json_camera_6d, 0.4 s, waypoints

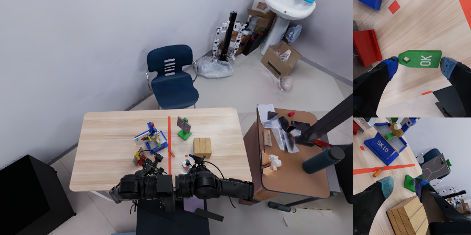R 69 240 1212, -61 -54 58, 44 -84 -32, 30. L -147 331 1324, 0 26 97, 82 55 -14, 63. Camera 1368, 0 -50 -87
{"right": {"position": [0.069, 0.240, 1.212], "rotation": [-0.655, -0.060, -0.753, 0.441, -0.840, -0.317], "gripper": 0.030}, "left": {"position": [-0.147, 0.331, 1.324], "rotation": [0.566, -0.796, 0.214, 0.825, 0.548, -0.142], "gripper": 0.063}}

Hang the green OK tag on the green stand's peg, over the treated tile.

{"right": {"position": [0.130, 0.246, 1.175], "rotation": [-0.533, -0.441, -0.722, 0.682, -0.729, -0.058], "gripper": 0.030}, "left": {"position": [-0.123, 0.296, 1.308], "rotation": [0.801, -0.588, -0.111, 0.595, 0.803, 0.040], "gripper": 0.022}}
